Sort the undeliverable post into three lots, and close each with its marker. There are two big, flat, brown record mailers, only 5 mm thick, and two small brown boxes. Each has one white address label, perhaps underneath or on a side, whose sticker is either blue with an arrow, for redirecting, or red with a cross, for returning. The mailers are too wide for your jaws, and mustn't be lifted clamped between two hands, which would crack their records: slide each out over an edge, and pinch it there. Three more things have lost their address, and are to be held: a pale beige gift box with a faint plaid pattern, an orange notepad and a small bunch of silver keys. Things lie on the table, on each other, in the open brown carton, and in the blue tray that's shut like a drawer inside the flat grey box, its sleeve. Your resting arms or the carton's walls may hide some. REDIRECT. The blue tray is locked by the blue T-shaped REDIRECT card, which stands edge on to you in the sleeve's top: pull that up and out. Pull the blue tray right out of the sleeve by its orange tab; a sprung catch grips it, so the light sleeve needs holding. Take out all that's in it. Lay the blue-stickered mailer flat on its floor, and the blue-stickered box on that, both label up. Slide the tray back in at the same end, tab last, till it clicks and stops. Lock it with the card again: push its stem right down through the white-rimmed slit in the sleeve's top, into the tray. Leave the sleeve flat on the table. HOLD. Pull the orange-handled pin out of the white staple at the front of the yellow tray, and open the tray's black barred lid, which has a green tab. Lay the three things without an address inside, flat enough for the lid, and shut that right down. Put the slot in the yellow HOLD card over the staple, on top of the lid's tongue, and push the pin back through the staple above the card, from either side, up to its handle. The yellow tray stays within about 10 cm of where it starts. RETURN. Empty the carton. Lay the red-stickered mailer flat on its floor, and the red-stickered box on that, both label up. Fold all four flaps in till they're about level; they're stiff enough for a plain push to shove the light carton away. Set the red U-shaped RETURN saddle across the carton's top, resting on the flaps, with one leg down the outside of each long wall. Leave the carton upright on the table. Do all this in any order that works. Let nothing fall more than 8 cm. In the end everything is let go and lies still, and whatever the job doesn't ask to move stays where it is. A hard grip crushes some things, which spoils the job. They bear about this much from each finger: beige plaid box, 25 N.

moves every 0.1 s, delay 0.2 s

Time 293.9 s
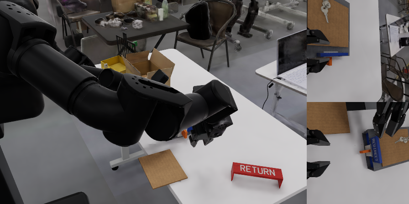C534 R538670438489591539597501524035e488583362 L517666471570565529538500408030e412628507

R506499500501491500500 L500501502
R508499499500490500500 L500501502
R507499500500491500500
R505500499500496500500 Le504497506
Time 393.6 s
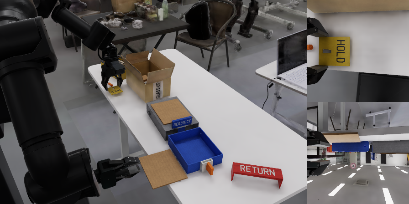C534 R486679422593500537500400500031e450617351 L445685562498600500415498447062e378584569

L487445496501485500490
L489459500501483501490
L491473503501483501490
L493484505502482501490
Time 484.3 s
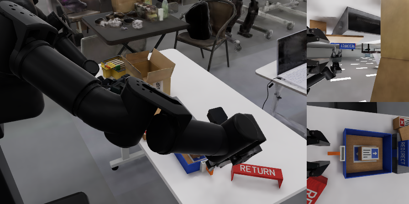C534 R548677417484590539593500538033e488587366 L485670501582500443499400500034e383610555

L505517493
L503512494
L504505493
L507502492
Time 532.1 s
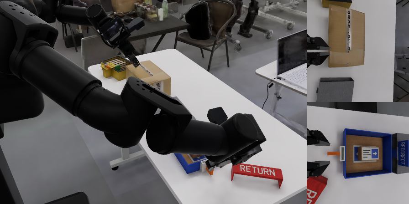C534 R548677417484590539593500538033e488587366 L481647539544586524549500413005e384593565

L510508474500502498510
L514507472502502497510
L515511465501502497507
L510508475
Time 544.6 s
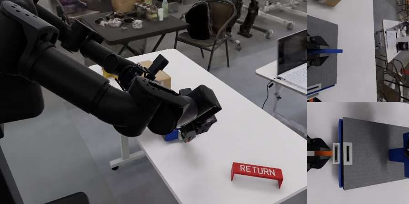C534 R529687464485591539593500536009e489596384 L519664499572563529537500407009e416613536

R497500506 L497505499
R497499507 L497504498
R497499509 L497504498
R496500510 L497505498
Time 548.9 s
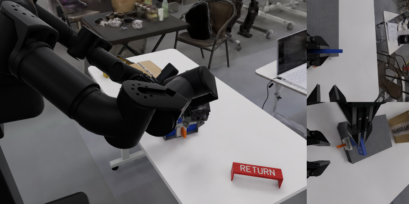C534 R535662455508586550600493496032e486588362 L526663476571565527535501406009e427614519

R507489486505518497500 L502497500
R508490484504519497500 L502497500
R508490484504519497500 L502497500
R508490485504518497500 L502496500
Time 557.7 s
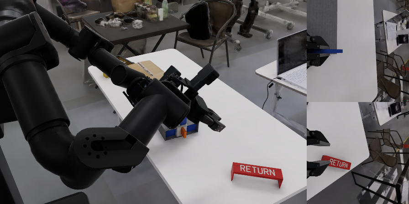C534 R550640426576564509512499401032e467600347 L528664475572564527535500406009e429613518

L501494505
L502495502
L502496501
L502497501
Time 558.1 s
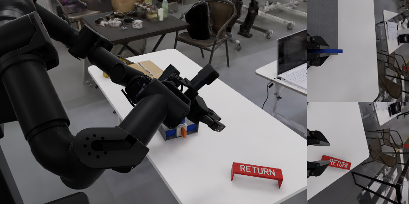C534 R550640426576564509512499401032e467600347 L527663475571565527535501406009e428612519

L502497501
L502497501
L502497501
L501498501
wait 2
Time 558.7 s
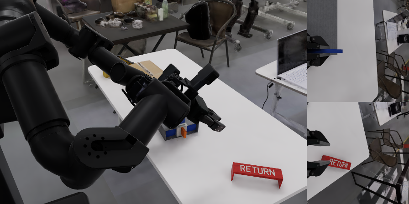C534 R550640426576564509512499401032e467600347 L527662476572564527535500406009e428612519

hold
L501500498
L501501497
L501501496
L502501495
L501502496
L500503497
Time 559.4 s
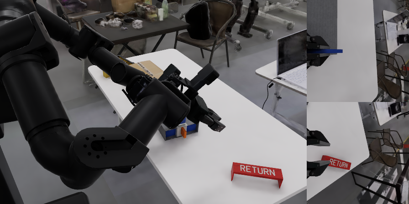C534 R550640426576564509512499401032e467600347 L528662475571564527536500407009e429612518

L500505498
L499508498
L499510498
L498507498
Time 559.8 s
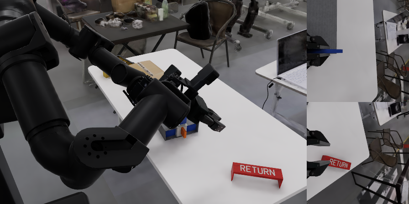C534 R550640426576564509512499401032e467600347 L528663475572564528536500407009e429612517

L498505498
L497505498
L497505498
L497505498
L497505498
L497504498
L497504498
L498504498
L498504498
L498504498
L497504498
L497504498
L497504499
L497504499
L498504498
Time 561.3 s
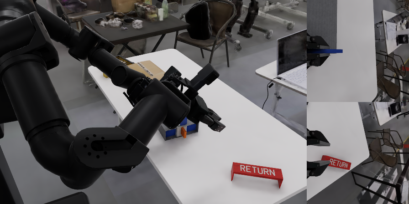C534 R550640426576564509512499401032e467600347 L529664475572563528536500407009e429613517

L498499498
L497494498
L497493500
L500492505
L502493505
L503494504
L503494502
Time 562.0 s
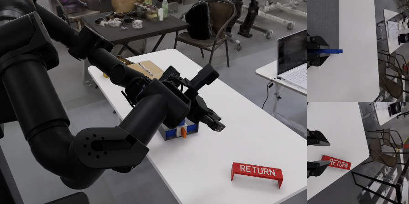C534 R550640426576564509512499401032e467600347 L527663474571565527535501406009e429613518

L503495502
L503495502
L503495502
L503496502
L502498501
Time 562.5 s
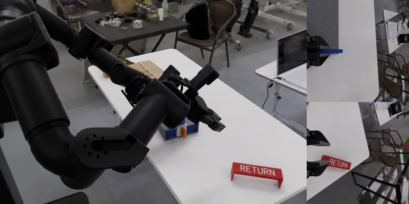C534 R550640426576564509512499401032e467600347 L527663475571565527535500406009e429612518

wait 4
L500501499
L500502499
L500503499
L500506498
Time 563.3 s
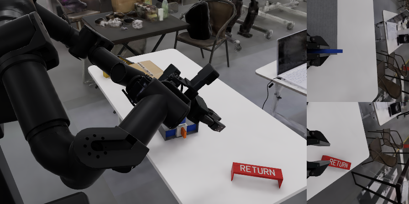C534 R550640426576564509512499401032e467600347 L528662475572564527535500407009e429612518

L499508498
L498510498
L498507498
L498505498
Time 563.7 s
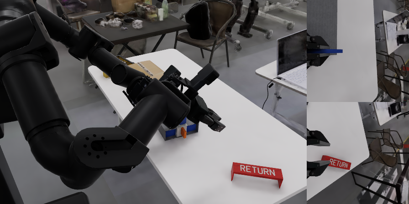C534 R550640426576564509512499401032e467600347 L528664476572564528536500407009e429612518

L497505498
L497505498
L497505498
L497505498
L497505498
L497505498
L497505498
L497505498
L497505498
L497505498
L497505498
L497500498
L497495499
L496495497
L497495497
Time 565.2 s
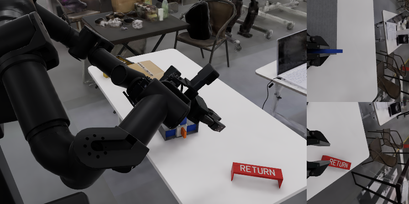C534 R550640426576564509512499401032e467600347 L528664474572564527535500406009e429612517

L498497498
hold
hold
hold
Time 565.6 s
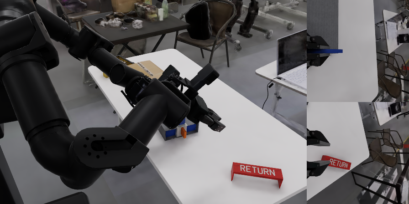C534 R550640426576564509512499401032e467600347 L527662474572564527535500406009e429612518

L500500500
L500502501
L500504501
L500507500
L500508500
L499508499
L498507498
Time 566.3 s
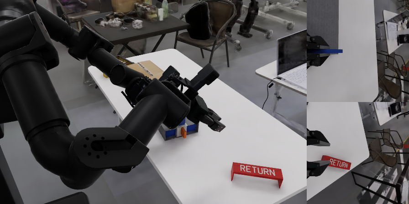C534 R550640426576564509512499401032e467600347 L527664475572564527536500407009e428613518

L498506499
hold
hold
hold
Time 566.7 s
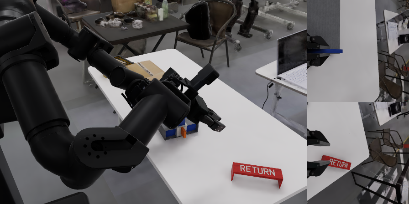C534 R550640426576564509512499401032e467600347 L527666475572564527536500407009e428613517

L500507499
L500512499
L499514499
L500511499
L500509499
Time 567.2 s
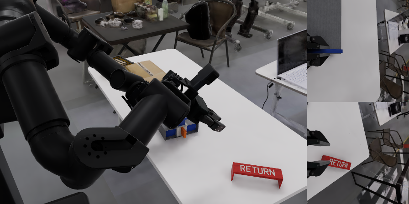C534 R550640426576564509512499401032e467600347 L527669475572564527535500406009e428614516

L500508500
L500508499
L500508499
L499507499
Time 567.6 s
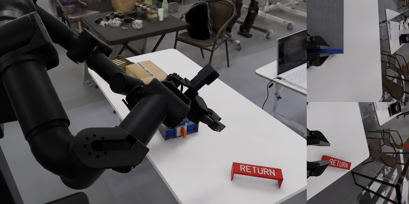C534 R550640426576564509512499401032e467600347 L527672475572564527535500407009e427615514

L499504499500500500524
L500502499500500500524
L500500499499500500520
L500500499500500500506
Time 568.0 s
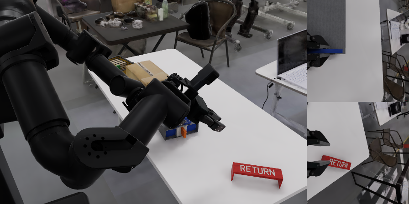C534 R550640426576564509512499401032e467600347 L527674475572564528536500407019e427615514

hold
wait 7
R507513497501504501507 L494495498
R514526495501508502507 L488490496
R511525496500506503505 L490492496
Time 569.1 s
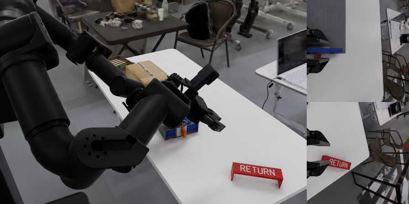C534 R552641426576564508510500401034e467601349 L527673474572564528536500407031e427616514

R512524497500505502520 L488491496
R516527494500507502519 L483486495
R515533495500507503513 L480484493
R516532495500507502514 L484487500500506500500
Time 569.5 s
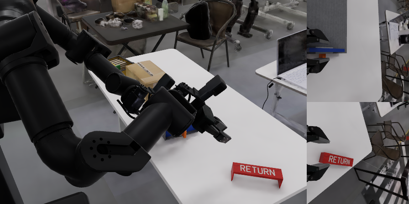C534 R556650424575566501502500400050e468605353 L522669472572564528536501407031e425616517

R517532494500507502511 L487490508501512500500
R516532495500507503508 L490490515503512500500
R516531495500508503500 L490487515504514499507
R517532495501509502500 L489486514504516499507
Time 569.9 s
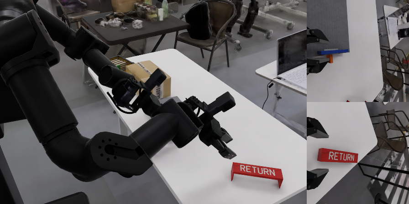C534 R564665421572569493490500400068e469611362 L515664473574564520524502403031e422614527

R512523496501507502500 L492490513503511500505
R504510499500503501500 L490487514503512500509
L484483516503517500508
L483481524505518499514
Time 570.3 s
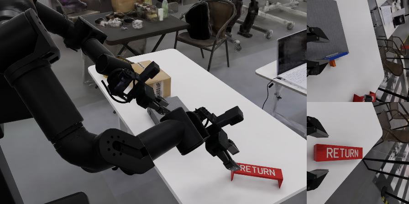C534 R568674419569571487481500402069e470614369 L511660476577563506503506400039e418607540

L484481522505518499510e479475535
L484481520505518499513e478475532
L485480521504518499509
L485480521504518499511
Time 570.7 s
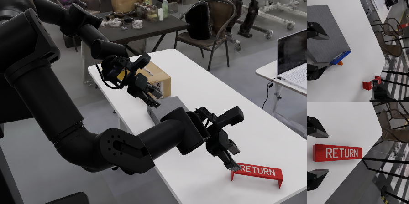C534 R568674419570571487481500402069e470614369 L503654484577563489476512404054e411598554

L484481522505517499507
L483480522505517499508
L484481521505517499505
L490487516503510499500
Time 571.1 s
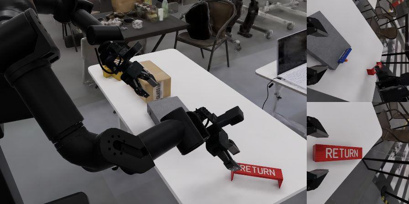C534 R568674419570571487481500402069e470614369 L496646491572564472451517414065e402587563

L492489513503509500500
L490490510503512500500
L493489513503510499500
L493492510502508499500
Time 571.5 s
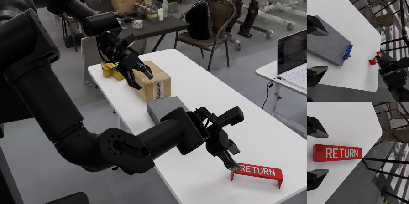C534 R568674419570571487481500402069e470614369 L492642496566565462437521425067e395580568

L494493508502507500500
L495494507502506500500
L496493507501505499500
L496494506501504500500
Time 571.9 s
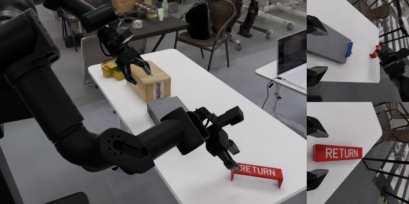C534 R568674420570571487481500402069e470614369 L489640499562566457429523433067e391577570

L496495506501504500500
L496495505501505499500e492499501
L497497504
L499498502
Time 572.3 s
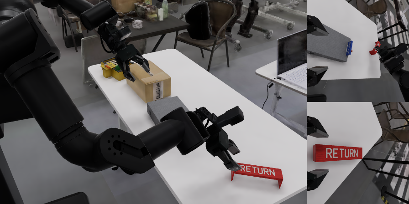C534 R568674420570571487481500402069e470614369 L487638501559566454425524439067e389575570

hold
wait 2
R508508498
R514514497
R514514496
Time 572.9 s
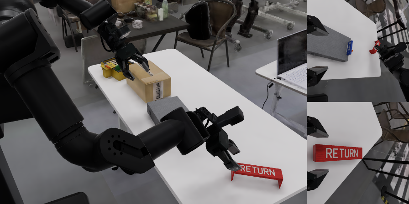C534 R570675420570570487482500402069e470614371 L487638501559566454425524439067e387575571

R512511498
R510509498
R508508498
R506506498
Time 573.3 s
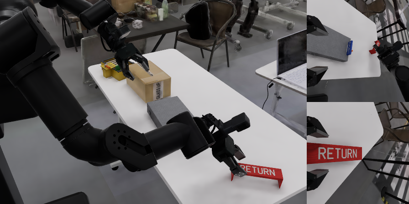C534 R574680419570571487481500402069e472615374 L487637501559566453425524439067e387575571

R505505499
R505505499
R505505499
R505505499
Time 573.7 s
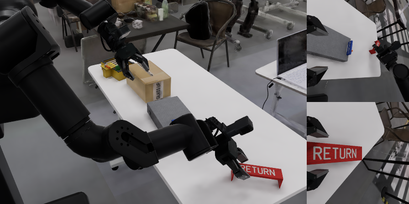C534 R577683418570571487481500402069e474614377 L487637501559566453425524439067e387575571

R504504499
R502501499
hold
R500500500500501500460
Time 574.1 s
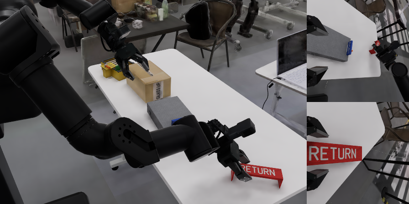C534 R578684418570571487481500402069e474614379 L487637501559566453425524439067e387575571

R500500500500501500460
R500500500500500501469
R500500499500500501484
R500500499500500500484
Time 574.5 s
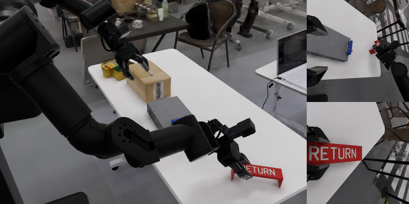C534 R578684418569571487481500402044e474614379 L487637501559566453425524439067e387575571

R500500499500500500484
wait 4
R500487500
R500475501
R494459509500493498490
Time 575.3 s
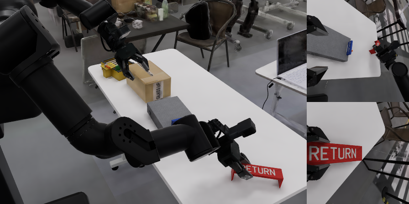C534 R578683418569572486481500402044e474613377 L487637501559566453425524439067e387575571

R486451516499486498490
R481447519498482497490
R480446521498481497490
R477456523499480497490
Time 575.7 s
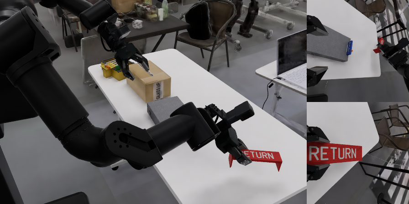C534 R573665423571570497497499400044e474609367 L487637501559566453425524439067e387575571

R477465524499480497490
R477480522498480498490e496490484
R479488520498480498490e496492487
R479495519499480498490
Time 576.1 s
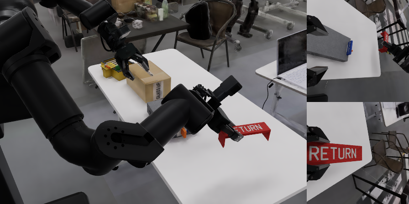C534 R564651432572568516526496403044e474602357 L487637501559566453425524439067e387575571

R479497520499481497490
R476501521498481498490
R475501522498480498490
R477500521498480498490
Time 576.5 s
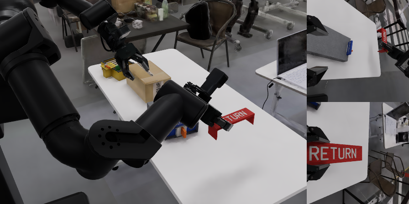C534 R555649441567566535551493414044e473599353 L487637501559566453425524439067e387575571

R477500521498480498490
R477500522498480498490
R477500522498480498490
R477499522498480498490
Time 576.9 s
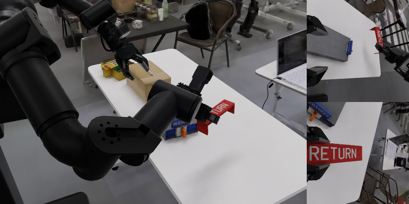C534 R547649448557565549571490430044e473596351 L487637501559566453425524439067e387575571

R476499522498480498490
R477499522499480498490
R477500522499480498490
R477500521499481497490
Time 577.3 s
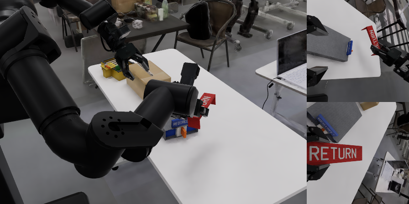C534 R536649458541565564589486458044e475594351 L487637501559566453425524439067e387575571

R476499522499480498490
R475499523498480498490
R477499523498480498490
R477499523499480498490
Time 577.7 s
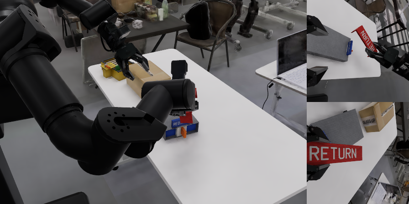C534 R528650465526566571597482481044e477593352 L487637501559566453425524439067e387575571

R478499522499480498490e505506513
R477500522499480498490e506507515
R477500523499481498490
R477500522499481498490
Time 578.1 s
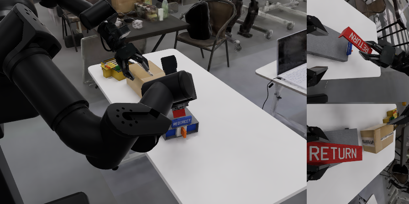C534 R517649474504567574597479514044e480595358 L487637501559566453425524439067e387575571

R477499522499480498490
R480500520499482498490
R483500517499485498490
R486500514499488499490
